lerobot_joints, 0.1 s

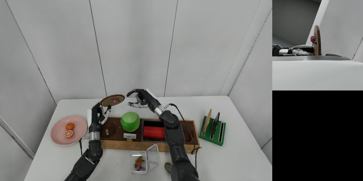R joints -48 6 -15 40 -21 -8 32, 594 64 242, -23 95 20, 92 14 36, 31, tips -60 126 174, -54 179 166, -41 122 106, -58 127 97, -85 124 93. L joints -27 23 -35 14 -14 -6 41, 581 157 213, 57 -81 11, 72 56 40, 4, tips -7 148 176, -6 169 178, 5 124 115, 24 129 113, 45 130 116. Camera 13 36 834, 74 -1 -68, -2 -100 -1
{"right_j1.pos": -48.1, "right_j2.pos": 5.8, "right_j3.pos": -14.7, "right_j4.pos": 39.8, "right_j5.pos": -20.9, "right_j6.pos": -8.0, "right_j7.pos": 32.1, "right_grip.pos": 32, "right_thumb_x.pos": -59.8, "right_thumb_y.pos": 125.9, "right_thumb_z.pos": 173.8, "right_index_x.pos": -53.9, "right_index_y.pos": 179.5, "right_index_z.pos": 166.2, "right_middle_x.pos": -40.7, "right_middle_y.pos": 122.1, "right_middle_z.pos": 105.8, "right_ring_x.pos": -58.4, "right_ring_y.pos": 126.7, "right_ring_z.pos": 97.0, "right_little_x.pos": -85.2, "right_little_y.pos": 123.8, "right_little_z.pos": 92.6, "left_j1.pos": -27.4, "left_j2.pos": 23.1, "left_j3.pos": -34.9, "left_j4.pos": 13.7, "left_j5.pos": -13.8, "left_j6.pos": -6.2, "left_j7.pos": 40.9, "left_grip.pos": 4, "left_thumb_x.pos": -7.3, "left_thumb_y.pos": 148.4, "left_thumb_z.pos": 176.1, "left_index_x.pos": -5.9, "left_index_y.pos": 169.4, "left_index_z.pos": 178.3, "left_middle_x.pos": 4.7, "left_middle_y.pos": 123.7, "left_middle_z.pos": 114.7, "left_ring_x.pos": 23.5, "left_ring_y.pos": 129.5, "left_ring_z.pos": 112.7, "left_little_x.pos": 44.6, "left_little_y.pos": 130.0, "left_little_z.pos": 116.3}

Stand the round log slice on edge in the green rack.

{"right_j1.pos": -49.4, "right_j2.pos": 7.4, "right_j3.pos": -15.7, "right_j4.pos": 46.1, "right_j5.pos": -18.4, "right_j6.pos": -12.1, "right_j7.pos": 31.1, "right_grip.pos": 31, "right_thumb_x.pos": -59.8, "right_thumb_y.pos": 125.9, "right_thumb_z.pos": 173.8, "right_index_x.pos": -53.9, "right_index_y.pos": 179.5, "right_index_z.pos": 166.2, "right_middle_x.pos": -40.7, "right_middle_y.pos": 122.1, "right_middle_z.pos": 105.8, "right_ring_x.pos": -58.4, "right_ring_y.pos": 126.7, "right_ring_z.pos": 97.0, "right_little_x.pos": -85.2, "right_little_y.pos": 123.8, "right_little_z.pos": 92.6, "left_j1.pos": -27.4, "left_j2.pos": 23.1, "left_j3.pos": -34.9, "left_j4.pos": 13.7, "left_j5.pos": -13.8, "left_j6.pos": -6.2, "left_j7.pos": 40.9, "left_grip.pos": 0, "left_thumb_x.pos": -7.3, "left_thumb_y.pos": 148.0, "left_thumb_z.pos": 176.3, "left_index_x.pos": -5.9, "left_index_y.pos": 169.7, "left_index_z.pos": 178.4, "left_middle_x.pos": 4.7, "left_middle_y.pos": 123.7, "left_middle_z.pos": 114.7, "left_ring_x.pos": 23.5, "left_ring_y.pos": 129.5, "left_ring_z.pos": 112.7, "left_little_x.pos": 44.6, "left_little_y.pos": 130.0, "left_little_z.pos": 116.3}
